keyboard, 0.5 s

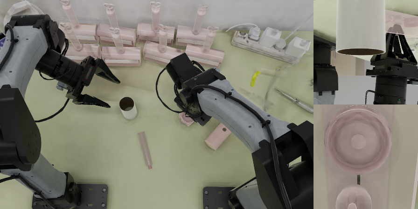R 110 776 198, 10 99 9, 73 -1 -68, 15. L -118 665 212, 78 55 -28, 33 1 94, 65. Camera 812, 0 96 26, 100 0 0

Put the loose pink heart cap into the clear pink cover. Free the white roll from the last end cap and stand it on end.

R> d6 r93 w8
